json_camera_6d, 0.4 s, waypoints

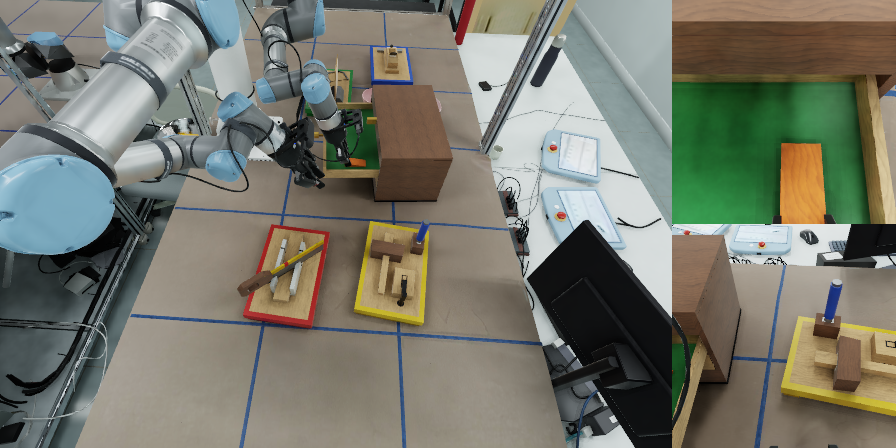R -45 -125 977, 61 45 66, 1 82 -57, 37. L 41 -223 1207, 33 53 78, 1 82 -57, 32. Camera 1006, 1 -57 -82
{"right": {"position": [-0.045, -0.125, 0.977], "rotation": [0.795, -0.356, -0.491, 0.014, 0.820, -0.572], "gripper": 0.037}, "left": {"position": [0.041, -0.223, 1.207], "rotation": [0.943, -0.201, -0.265, 0.014, 0.821, -0.570], "gripper": 0.032}}

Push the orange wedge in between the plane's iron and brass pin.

{"right": {"position": [-0.045, -0.126, 0.977], "rotation": [0.795, -0.356, -0.491, 0.014, 0.820, -0.572], "gripper": 0.036}, "left": {"position": [0.045, -0.238, 1.187], "rotation": [0.943, -0.200, -0.265, 0.014, 0.821, -0.570], "gripper": 0.000}}
